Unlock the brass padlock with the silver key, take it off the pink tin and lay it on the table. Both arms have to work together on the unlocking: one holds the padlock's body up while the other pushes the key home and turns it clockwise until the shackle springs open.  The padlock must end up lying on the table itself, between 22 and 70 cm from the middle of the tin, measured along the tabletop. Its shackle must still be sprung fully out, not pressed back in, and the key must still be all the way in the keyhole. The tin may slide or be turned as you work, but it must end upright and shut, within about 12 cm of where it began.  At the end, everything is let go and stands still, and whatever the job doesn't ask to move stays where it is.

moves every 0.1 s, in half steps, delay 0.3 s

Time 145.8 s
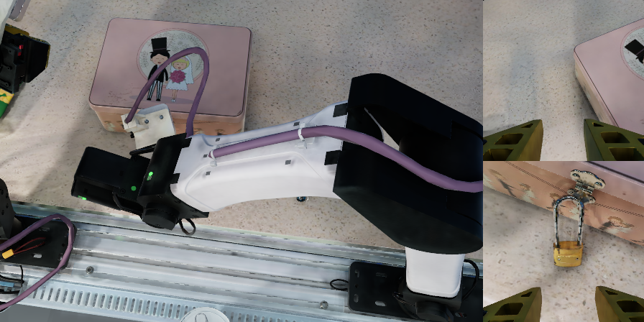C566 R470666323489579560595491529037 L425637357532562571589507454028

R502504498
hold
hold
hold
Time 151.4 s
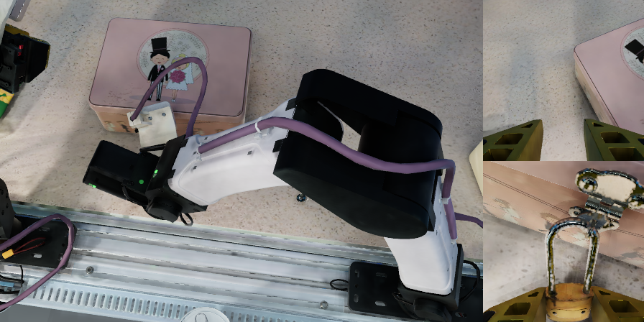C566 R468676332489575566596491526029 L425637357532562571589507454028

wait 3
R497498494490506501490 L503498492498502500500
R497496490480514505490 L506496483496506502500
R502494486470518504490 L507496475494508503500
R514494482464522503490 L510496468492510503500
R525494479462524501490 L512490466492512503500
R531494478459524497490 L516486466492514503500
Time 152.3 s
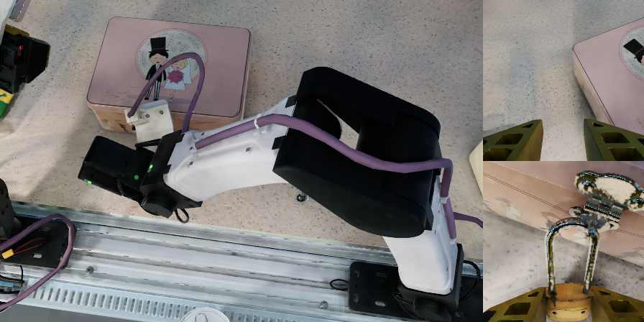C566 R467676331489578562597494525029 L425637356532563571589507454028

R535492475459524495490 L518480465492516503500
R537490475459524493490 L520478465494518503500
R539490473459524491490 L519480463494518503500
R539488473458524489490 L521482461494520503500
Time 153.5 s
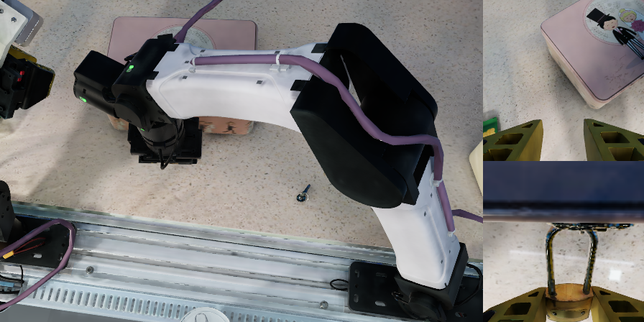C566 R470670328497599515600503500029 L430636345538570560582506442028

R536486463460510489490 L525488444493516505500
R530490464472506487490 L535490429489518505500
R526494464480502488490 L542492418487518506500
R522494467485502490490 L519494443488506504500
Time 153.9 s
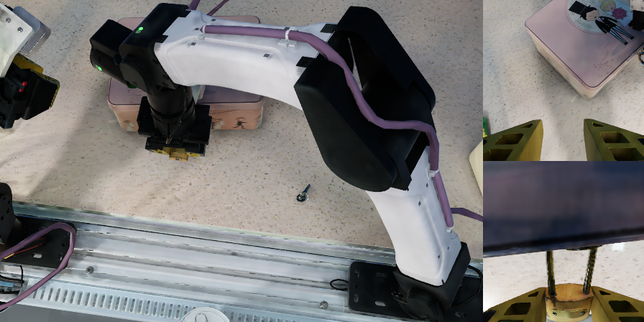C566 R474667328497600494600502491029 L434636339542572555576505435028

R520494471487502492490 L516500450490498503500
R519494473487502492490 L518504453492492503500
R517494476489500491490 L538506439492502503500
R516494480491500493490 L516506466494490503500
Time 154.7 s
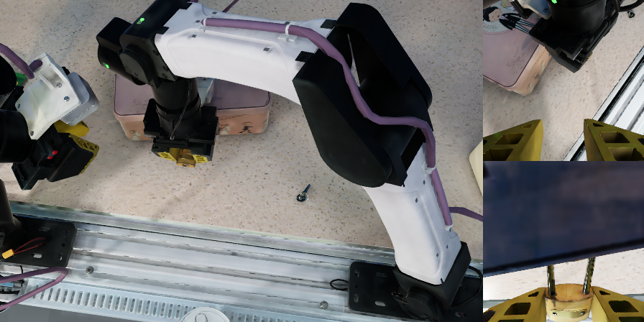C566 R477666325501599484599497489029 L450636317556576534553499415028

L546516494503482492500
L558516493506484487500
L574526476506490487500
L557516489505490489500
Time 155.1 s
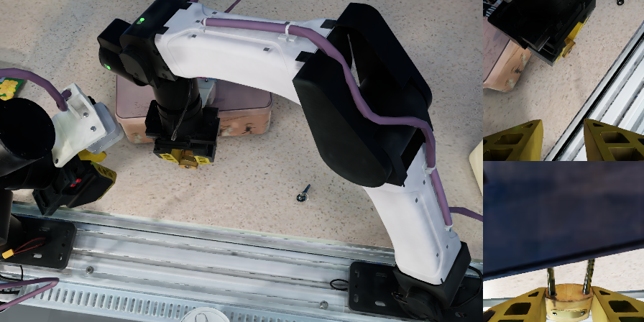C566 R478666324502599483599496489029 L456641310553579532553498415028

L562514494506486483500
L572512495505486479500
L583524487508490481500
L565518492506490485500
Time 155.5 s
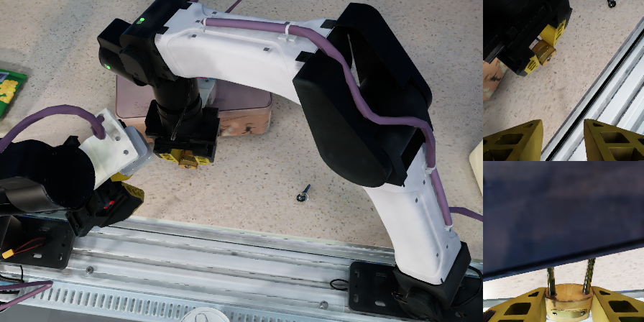C566 R478666324502599483599496488029 L463647306553578532553499415028

L568514495505490479500
L574512499505488475500
L587522499507488477500
L568516499506490481500
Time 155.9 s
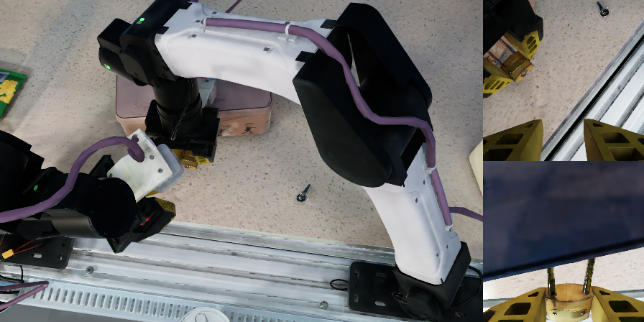C566 R478666324502599483599496488029 L473652303555576535555499417028

L569514503505488479500
L578510508507488473500
L588524511507486475500
L568514511505488479500
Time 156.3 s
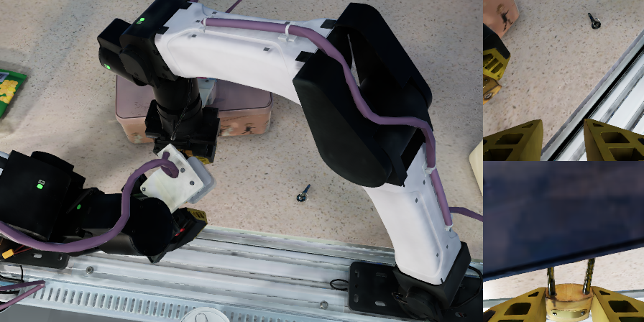C566 R478666324502599483599496488029 L483658302558572538558496419028

L571508519505488477500
L580504526507488475500
L585516531507488479500
L574502527508490481500
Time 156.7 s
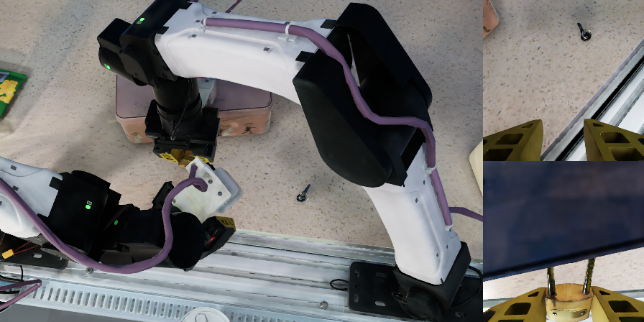C566 R478666324502599483599496488029 L493664302562568541560494420028

L574488525507494479500
L570484525510494481500
L562492528510496485500
L552496528509496489500
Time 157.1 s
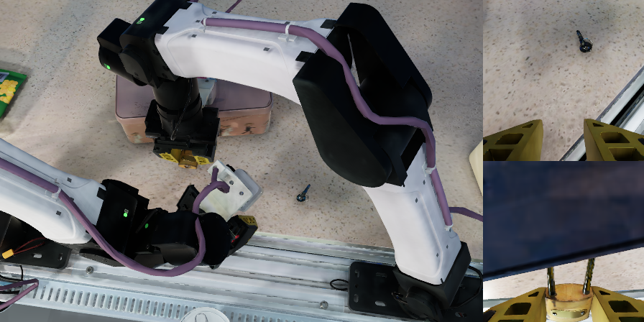C566 R478666324502599483599496488029 L501671305563565543563491423028

L545494524509496491500
L543492519507498491500
L538494515507498493500
L535496518507498495500
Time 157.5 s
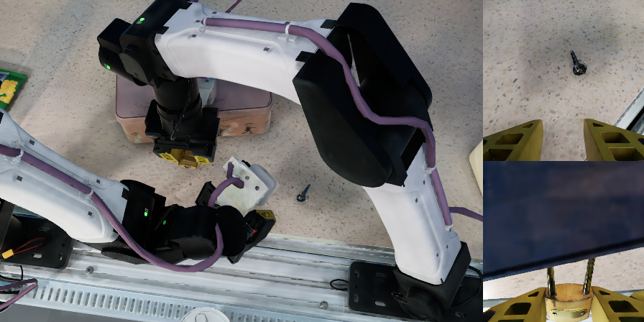C566 R478666324502599483599496488029 L507672307565561545564489424028

L533498518507498495500
L533500518505498495500
L528498515506500497500
L524494511506500497500
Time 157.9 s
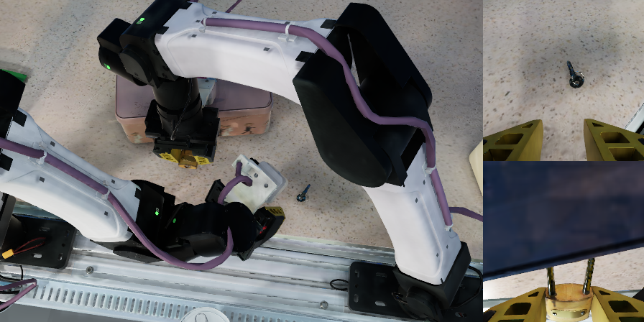C566 R478666324502599483599496488029 L511672309566559546564488424028

L521492507
L519494506
L519494506
L519494506
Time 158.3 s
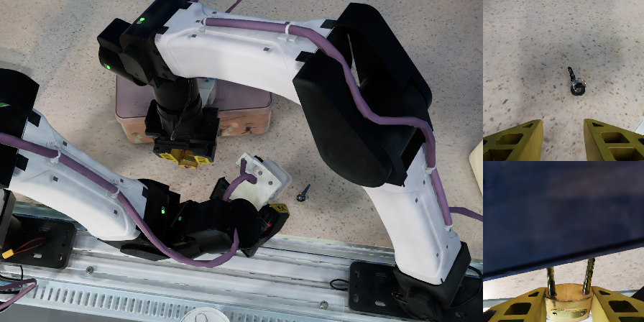C566 R478666324502599483599496488029 L512673310566558547564488424028

L515496506
L507498505
L501500504
hold
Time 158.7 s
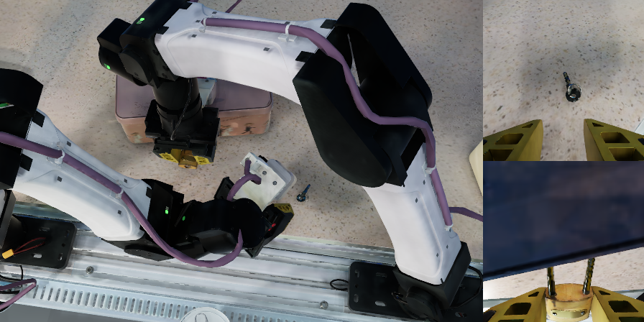C566 R478666324502599483599496488029 L514672310567557547564488424028

hold
hold
L515504510
L530508516500502500500
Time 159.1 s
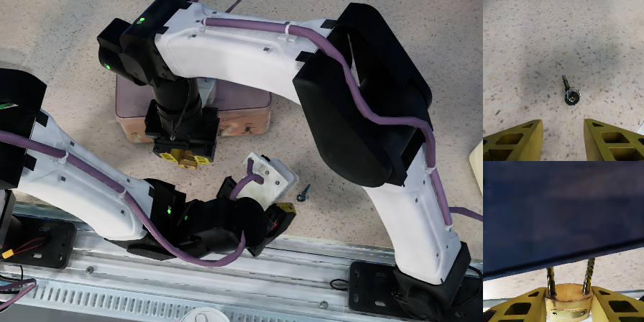C566 R478666324502599483599496488029 L514672311567557548564488424028

L530508512
L527506509
L528506500498508500500
L530508498496510501500
L526508497496510501500
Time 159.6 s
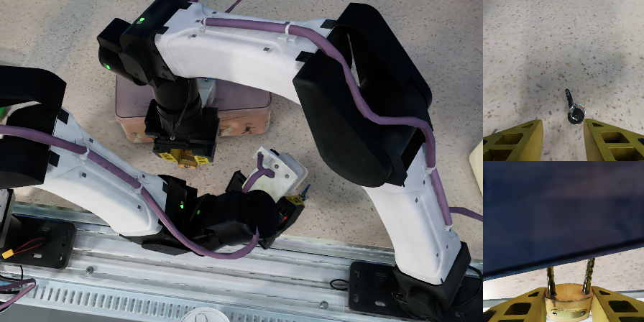C566 R478666324502599483599496488029 L518673314566556550565490425028

L515514492496508501500
L509518489496508501500
L507520489496506501500
L505518489496506499500
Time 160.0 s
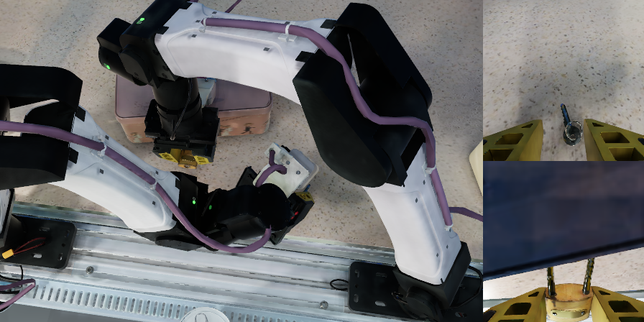C566 R478666324502599483599496488029 L522674316567556550564490424028

L505518489494506499500
L505512489494506499500
L503510490494506499500
L503506490496506499500
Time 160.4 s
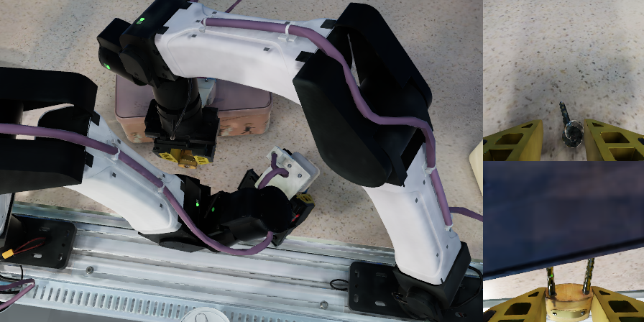C566 R478666324502599483599496488029 L522677316567556549564491424028

L501506490496506499500
L498508488496506501500
L498510488496506502500
L497510490496504502500
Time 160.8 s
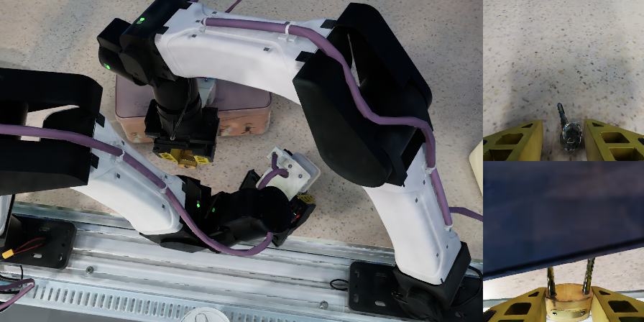C566 R478666324502599483599496488029 L523677316568555549564490424028

L495510493
L495508495
L494506497
L494506497
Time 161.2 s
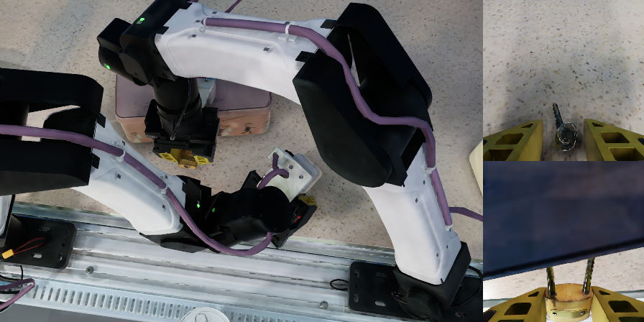C566 R478666324502599483599496488029 L523677315569555547563489423028

L494506499
L494506499
L496504501
L496504501
L496504501
L496504501
L496504501
L496504501
L496504501
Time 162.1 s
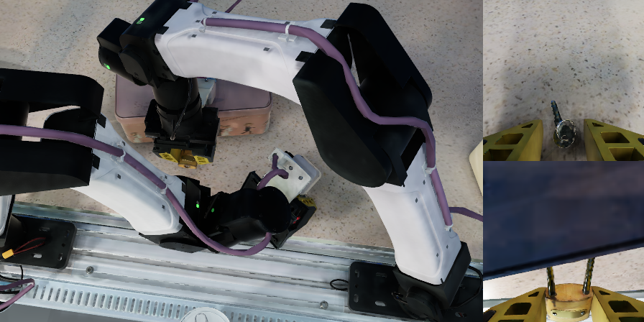C566 R478666324502599483599496488029 L523677314569556547562488422028

L496504501
L496504501
L496504501
L496504501500500502494
L496504501500500502494
L498504500500500502487
L498502498498502502487
L500502498498502502490
L500502498498502502492
L501502496498502502495
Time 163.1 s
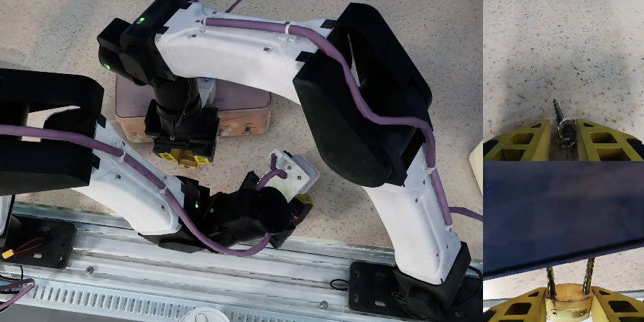C566 R478666324502599483599496488029 L523678315568556547562489423017

L501502496498502502495
L502502498498502500504
hold
hold
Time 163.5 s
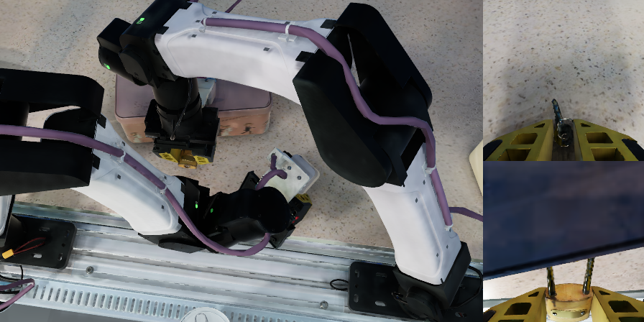C566 R478666324502599483599496488029 L523678315568556547563489423014

hold
L481470490501496504500
L462438485503490506500
L437426480503484508500
L425422479506476503500
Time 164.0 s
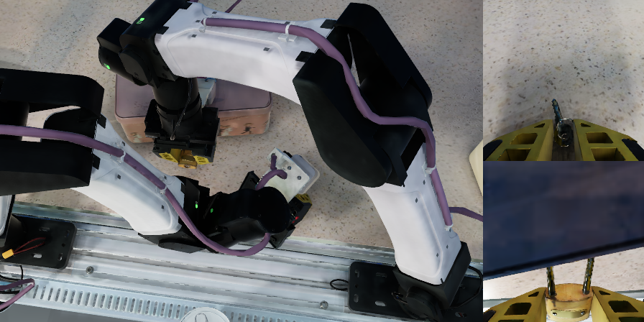C566 R478666324502599483599496488029 L522678315568556547562489423014

L434436492510474501500
L426448501512470502500
L418450504512466502500
L424446506512468500500
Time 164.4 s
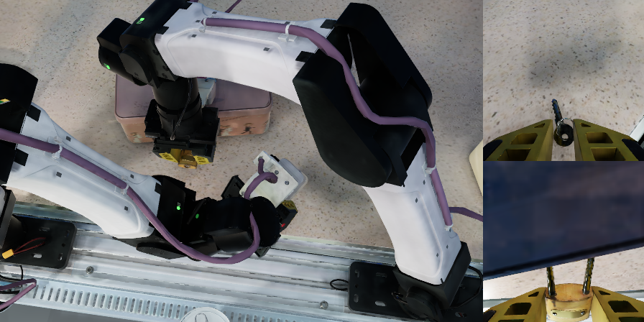C566 R478666324502599483599496488029 L514671309563561547564492424014

L420442508512466498500
L413446511514464500500
L421450512514466500500
L419452516518466500500
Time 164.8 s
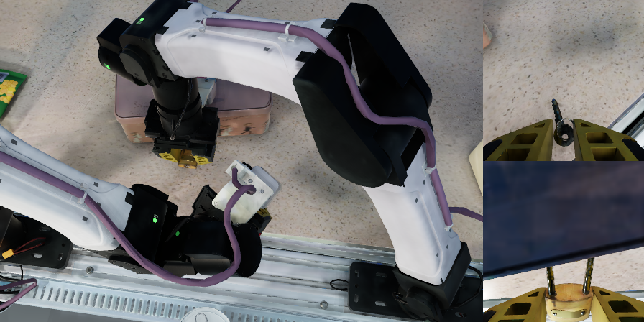C566 R478666324502599483599496488029 L503668306554565554571498430014

L424454522518466498500
L432452521520468495500
L454450520517474490500
L467456522519478488500
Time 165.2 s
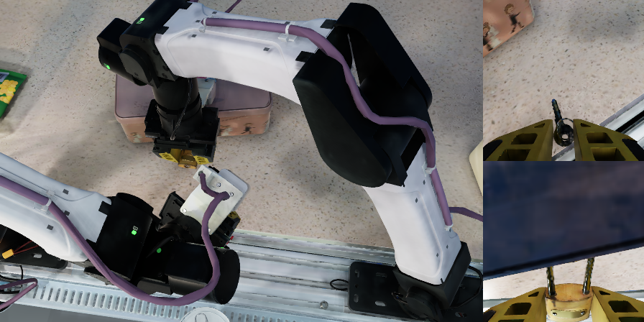C566 R478666324502599483599496488029 L491666305543567561579505439014

L479458525518480486500
L483462524520484485500
L487466524521486487500
L489468522519488490500
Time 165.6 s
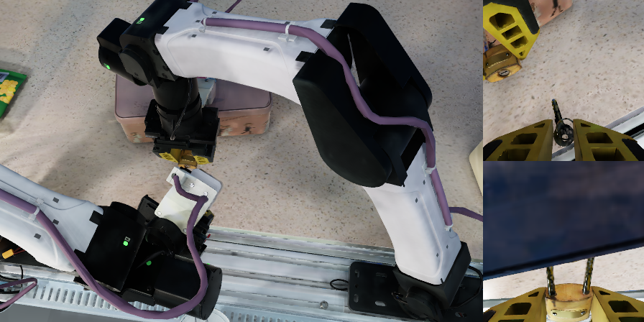C566 R478666324502599483599496488029 L482666306532567567585511448014

L489474522519490492500
L489476522519492493500
L487480522521492493500
L486482520522494495500
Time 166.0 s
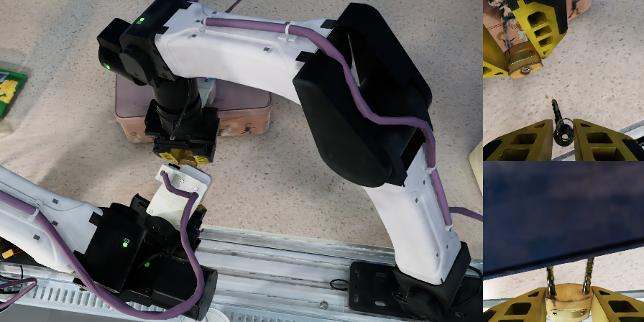C566 R478666324502599483599496488029 L479666308529565570588511454014

L490482519520496495500
L494480517520498495500
L496478515518498496500
L498478514518498496500
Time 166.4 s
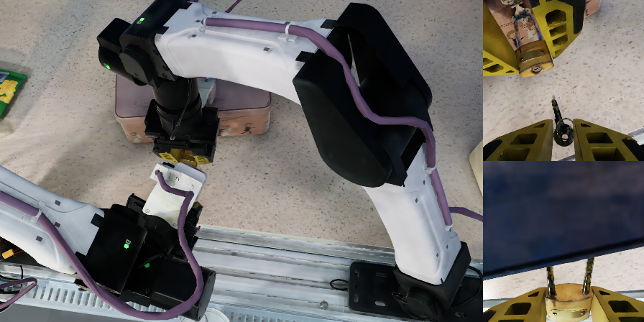C566 R478666324502599483599496488029 L478666309527564572590511457014

L498478514518500496500
L500478512516500496500
L499482510514500496500
L499488508510500497500
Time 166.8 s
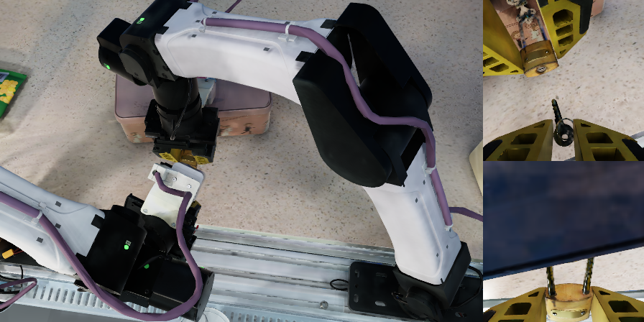C566 R478666324502599483599496488029 L477666309526563573590511458014

L501492506
L500496502
hold
hold
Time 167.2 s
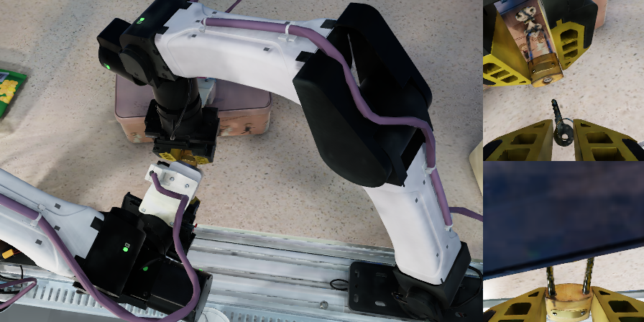C566 R478666324502599483599496488029 L477664311527557577590513459014

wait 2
L502502504498500502500
L503502508499498504500
L504502512
L504502512
L504504516
L506504515
L507502511
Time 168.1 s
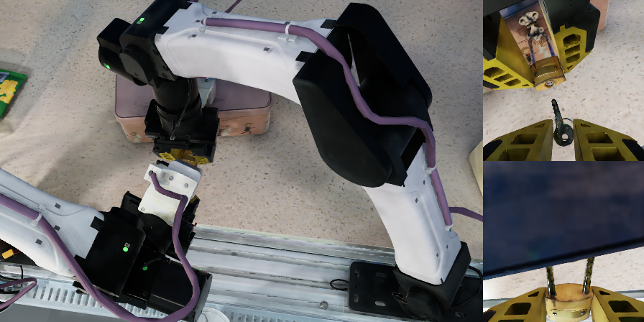C566 R478666324502599483599496488029 L477663311527556578590513459014

L513500504
L514500502
L514500500
L512500502
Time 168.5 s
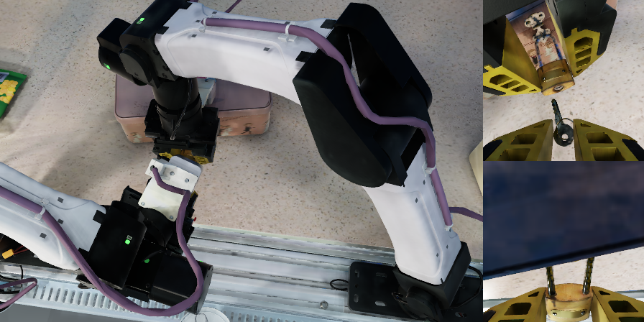C566 R478666324502599483599496488029 L476664313525556579590517460014

L512500502
L510500501
L508498499
L504500498
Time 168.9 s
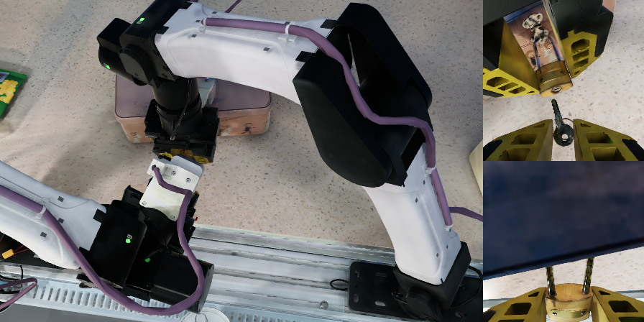C566 R478666324502599483599496488029 L476664313525556579590517459014

hold
hold
hold
hold
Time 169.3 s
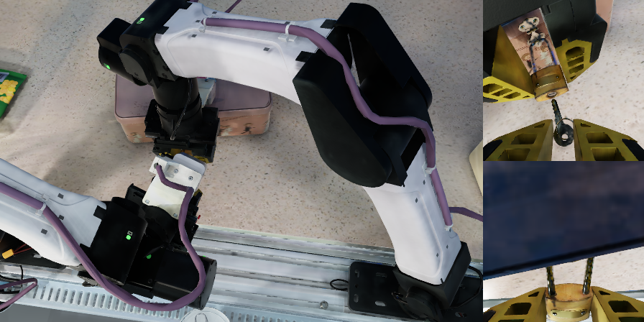C566 R478666324502599483599496488028 L477663314526556578590515459014

hold
hold
hold
L501500504500498502500
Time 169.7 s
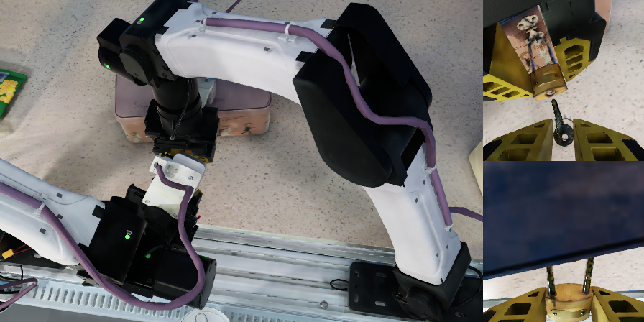C566 R478666324502599483599496488028 L477664313526557578590514459014

L499500508
L501498510
L501498510
L503498510
L503500510
L503500508
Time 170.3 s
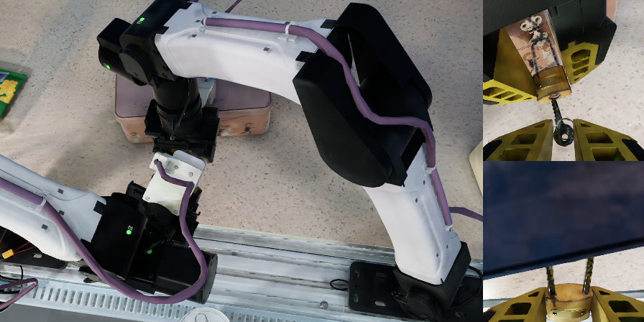C566 R478666324502599483599496488028 L477664315525558578590515460014

L501500506
hold
hold
hold
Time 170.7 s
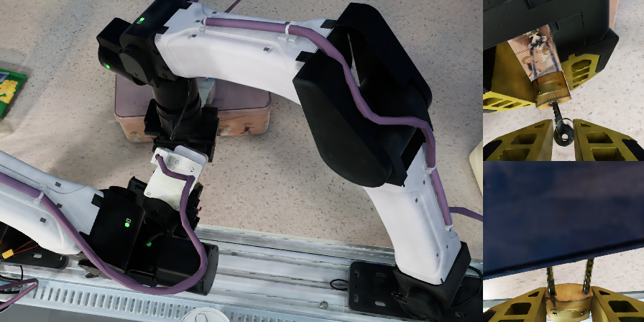C566 R477666324502599484599496488028 L477664316525558578590514460014

hold
hold
hold
hold
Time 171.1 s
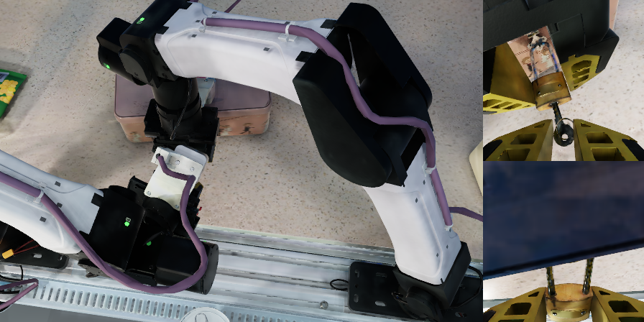C566 R477666324502599484599496488028 L477664316525558578590515460014

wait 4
L501500506504500498500
L499500510505500495500
L500500514505500495500
L500500518
R501500496 L501498520
R501500494 L499498522
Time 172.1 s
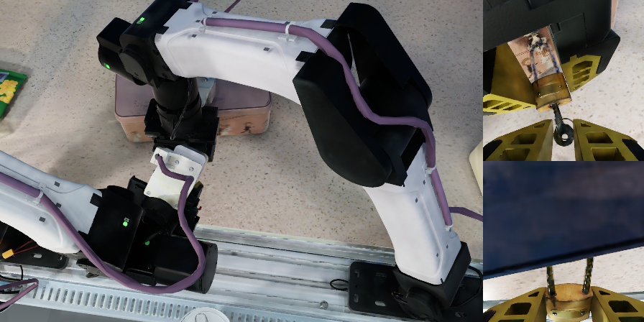C566 R478666325502599484599496488028 L478664317527556578590514459014

R501500494 L498498514
R501500494 L497498508
R501500494 L499498504504500518500
R501500494 L498500502504500532500
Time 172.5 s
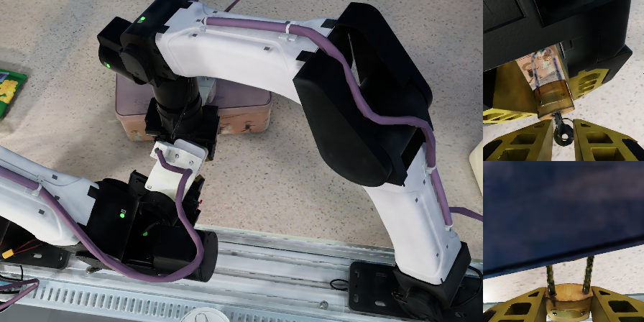C566 R478666325502599485599496488028 L478664319527555579591512460014

R501500494496498501490 L500498502506500546500
R501500494 L500498502507498554500
R499500494 L496500502507498556500
R497500494 L494500503507498556500
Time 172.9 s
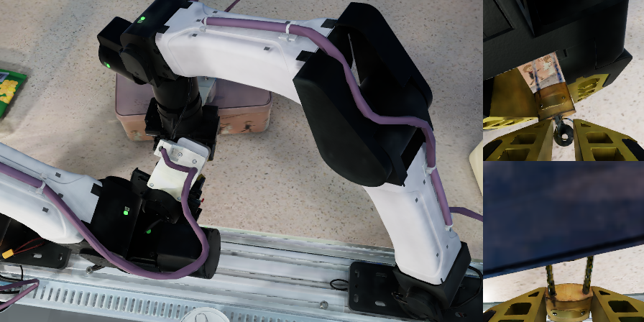C566 R478666325502599485599496488028 L478664320524556579590518460014

R496500497 L492500503505498556500
R496500497 L492500503505498558500
R496500497 L492500503505498558500
R496500497496498502490 L490500503506500560500
